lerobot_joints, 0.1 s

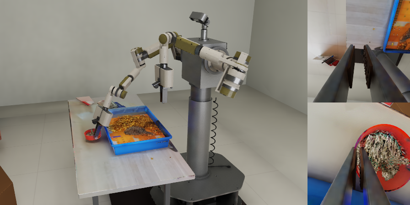R joints -19 102 -35 -122 -61 -144, 701 -43 58, 39 4 -92, 31 -95 9, 4. L joints -25 37 -108 -110 105 -58, 416 374 391, 0 2 -100, 2 -100 -2, 12. Camera 940 1678 890, -32 -88 -34, -94 34 0
{"right_j1.pos": -19.4, "right_j2.pos": 101.7, "right_j3.pos": -35.2, "right_j4.pos": -122.1, "right_j5.pos": -60.5, "right_j6.pos": -143.7, "right_grip.pos": 4, "left_j1.pos": -24.6, "left_j2.pos": 36.6, "left_j3.pos": -107.7, "left_j4.pos": -109.8, "left_j5.pos": 104.9, "left_j6.pos": -57.6, "left_grip.pos": 15}

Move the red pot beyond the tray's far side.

{"right_j1.pos": -20.7, "right_j2.pos": 102.9, "right_j3.pos": -32.6, "right_j4.pos": -122.6, "right_j5.pos": -59.1, "right_j6.pos": -144.6, "right_grip.pos": 0, "left_j1.pos": -24.6, "left_j2.pos": 36.6, "left_j3.pos": -107.7, "left_j4.pos": -109.8, "left_j5.pos": 104.9, "left_j6.pos": -57.6, "left_grip.pos": 14}
